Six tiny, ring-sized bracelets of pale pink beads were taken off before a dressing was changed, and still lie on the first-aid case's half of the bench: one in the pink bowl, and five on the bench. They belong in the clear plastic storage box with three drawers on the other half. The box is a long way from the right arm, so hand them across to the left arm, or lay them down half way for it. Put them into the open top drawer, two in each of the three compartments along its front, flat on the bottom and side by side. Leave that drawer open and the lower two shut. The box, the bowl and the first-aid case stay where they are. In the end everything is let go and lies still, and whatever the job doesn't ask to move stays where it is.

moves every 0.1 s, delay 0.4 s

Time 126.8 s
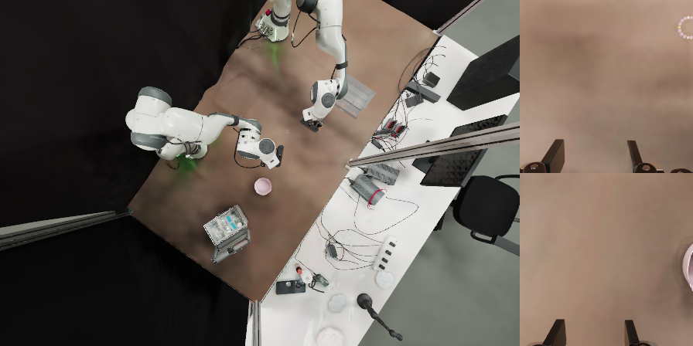C588 R501778277499600500482500402051e399656297 L578803341502600498417503555055e561697454

L468506491
L471505491501500501500
L477504492
L482503493
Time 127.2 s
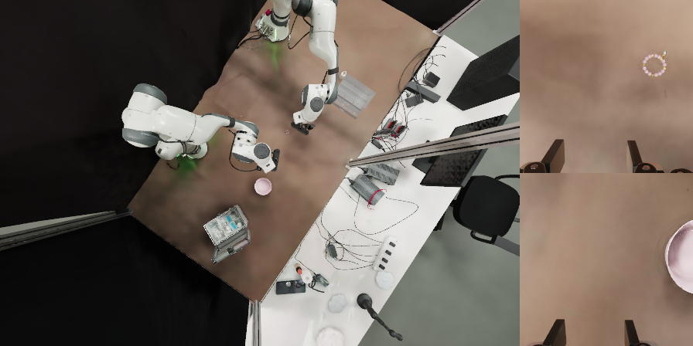C588 R498777275499600500482500402051e395655299 L564806337501600499417502555055e556699451

L489502496
L491501497
L492502497
L489502497
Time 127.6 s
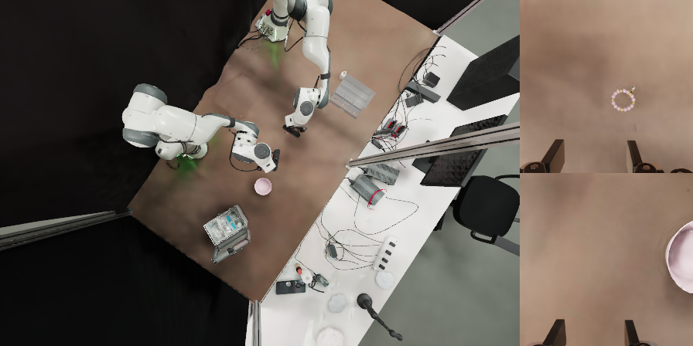C588 R498776274499600500482500402051e395655299 L554808334501600500417501555055e553701448

L490502497
L494501497
L495501497
L493502497
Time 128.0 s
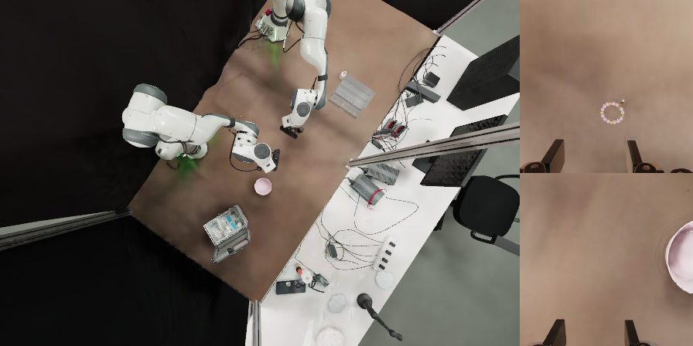C588 R498776274499600500482500402051e395655299 L550809333500600500417500555055e551702447

L492501498
L496501498
hold
hold
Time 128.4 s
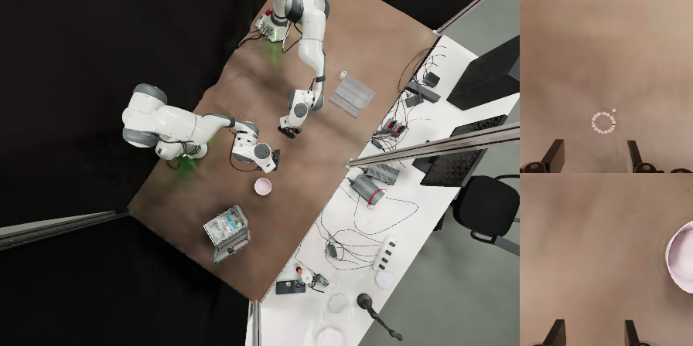C588 R498776274499600500482500402051e395655299 L547809333500600500417500555055e550703446

hold
hold
hold
hold
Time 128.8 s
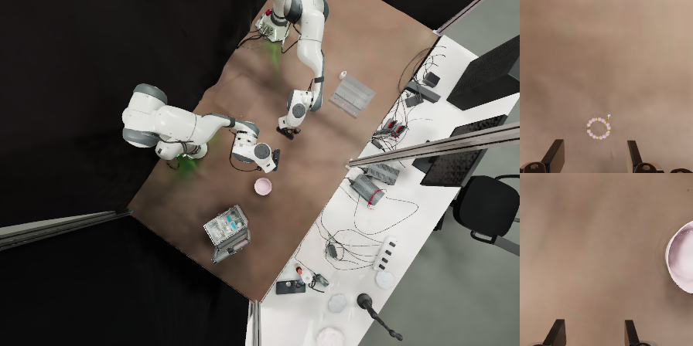C588 R498776274499600500482500402051e395655299 L546810332500600500416500555055e549704446

hold
hold
L501512501
L501524501501501500500
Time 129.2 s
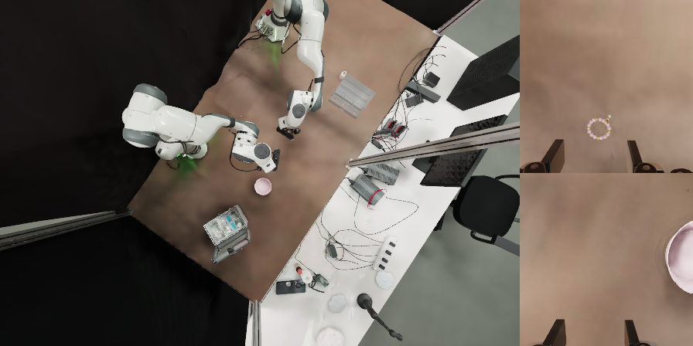C588 R498776274499600500482500402051e395655299 L546810332500600500417500555055e549704446

L501528500
L501522498
L501511498
L501509499
L501506499
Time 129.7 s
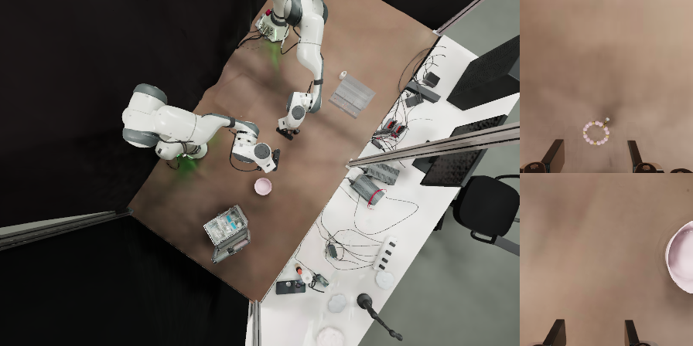C588 R498776274499600500482500402051e395655299 L546818333500600501417499556055e549707445

L500504499
L500500499499500500460
L500500500500500500460
L501500500500500500460
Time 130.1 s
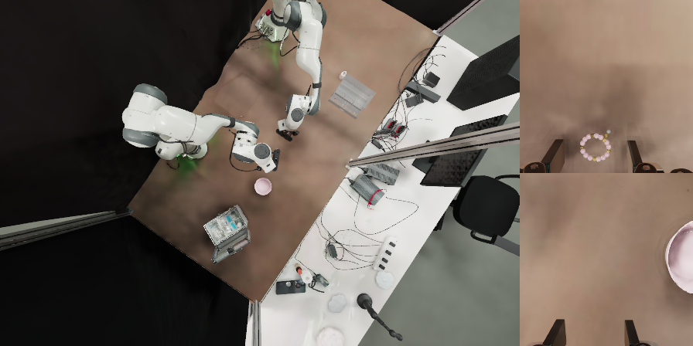C588 R498776274499600500482500402051e395655299 L546822333500600501417499556055e549711443

L500501502500500500460
L499502501500500500468
L499503502500500500475
L499498501500500500475
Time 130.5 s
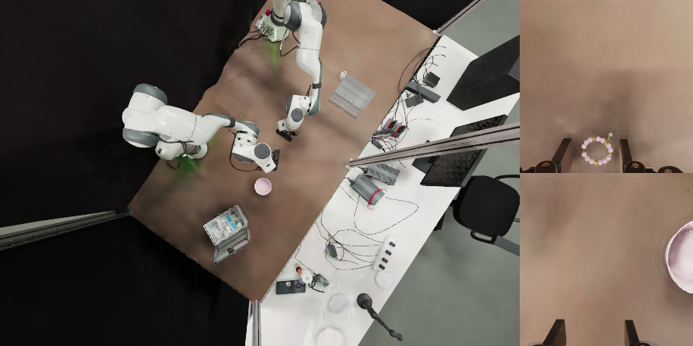C588 R498776274499600500482500402051e395655299 L547822332500600500417500556033e549711443

L499494501500500500475
L499484501
L501474500
L501470500
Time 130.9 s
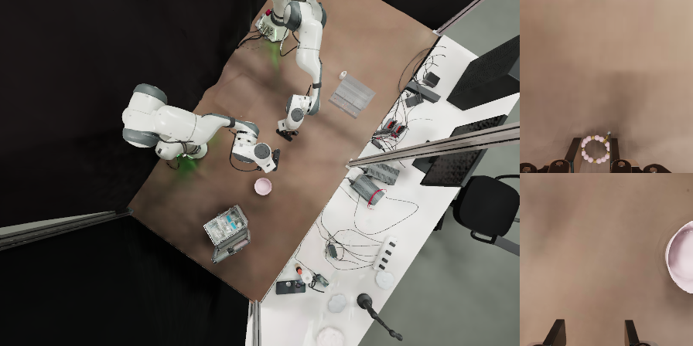C588 R498776274499600500482500402051e395655299 L546821332500600500417500556026e549710444

L500473501
L500486500
L500495500
hold
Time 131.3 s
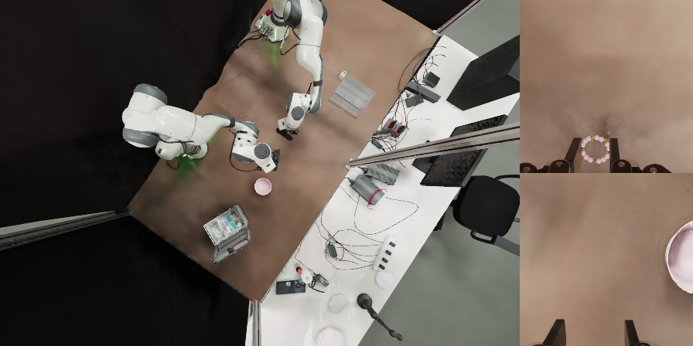C588 R498776274499600500482500402051e395655299 L546813332501600500417501556026e549707445

hold
L500497499
L500498500
hold
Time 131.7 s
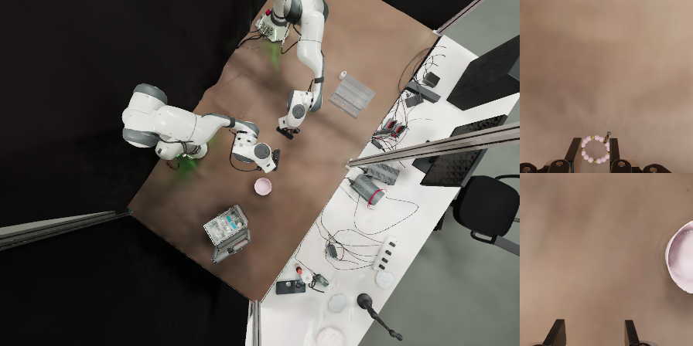C588 R498776274499600500482500402051e395655299 L546811333501600501417500556026e549704446

hold
hold
L510497503
L521495506
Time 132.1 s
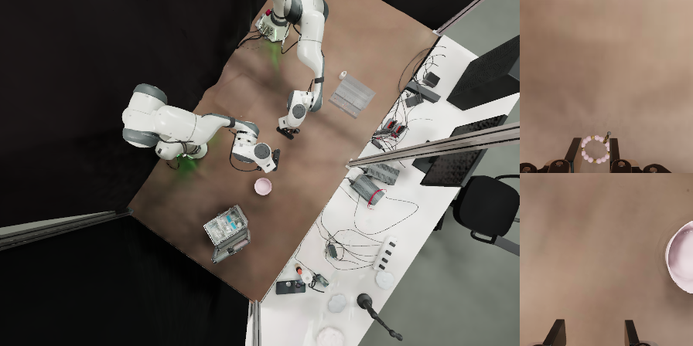C588 R498776274499600500482500402051e395655299 L546810332500600500417500556026e550704446

L531494509
L531494510
L530494510
L530493510
L531494510
L530495509
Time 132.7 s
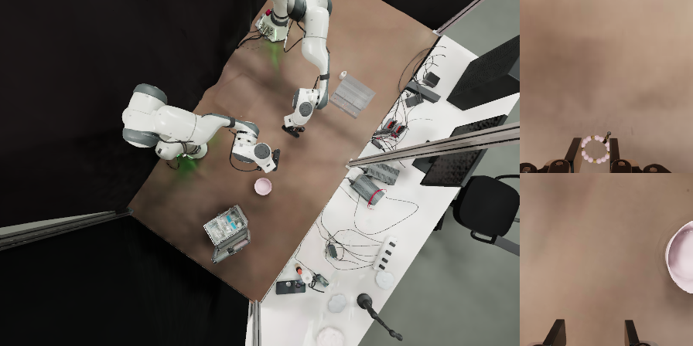C588 R498776274499600500482500402051e395655299 L558808336500600500417500556026e554701449

L530494509499500500490
L531493509
L531493510
L531494509
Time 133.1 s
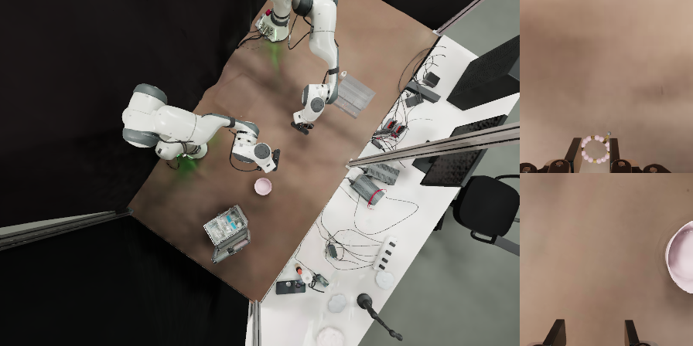C588 R498776274499600500482500402051e395655299 L571805340500600500417500556026e559698453

L530495509499500499490
L531494510
L531494510
L532494510
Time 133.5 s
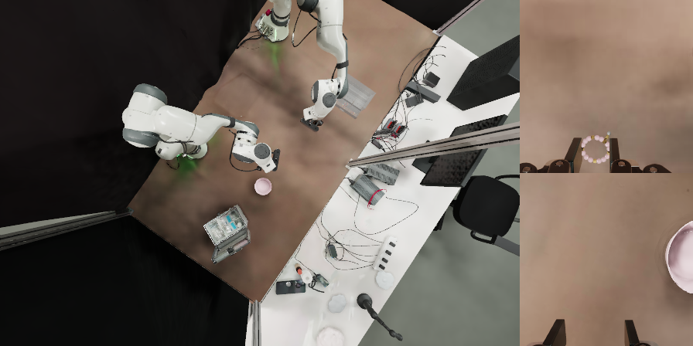C588 R498776274499600500482500402051e395655299 L585802344501600499417501556026e564695456

L532494509
L532493509
L532493509
L531494509
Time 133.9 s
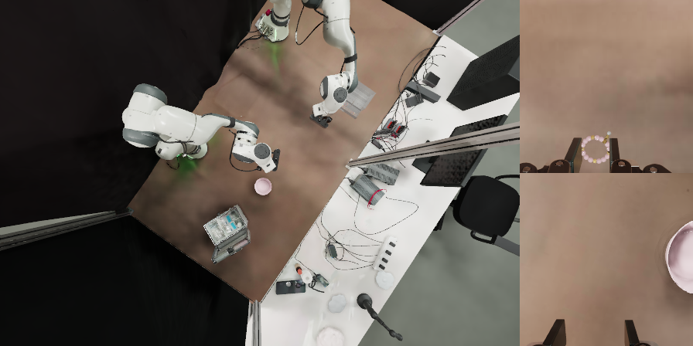C588 R498776274499600500482500402051e395655299 L598799349501600499417502556026e568694460

L531494508499500499490
L532495508
L532495509
L533495509
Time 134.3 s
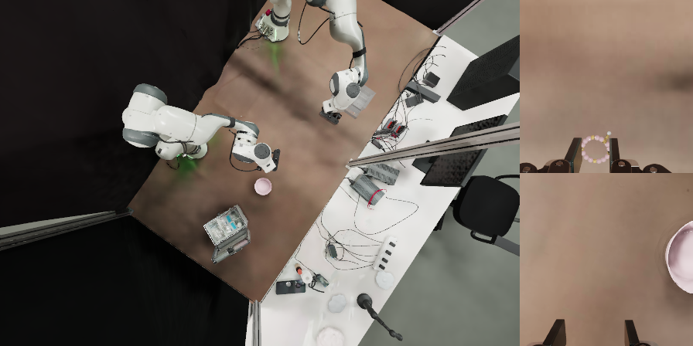C588 R498776274499600500482500402051e395655299 L612796354502600499417502556026e572694463

L532497508
L532498508
L532499508
L533498508
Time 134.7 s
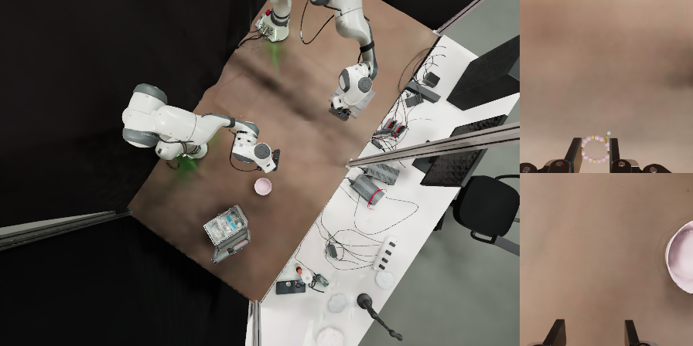C588 R498776274499600500482500402051e395655299 L626794358502600498417503556026e576695465

L533499508499500500490
L533500508
L532500509
L532500508
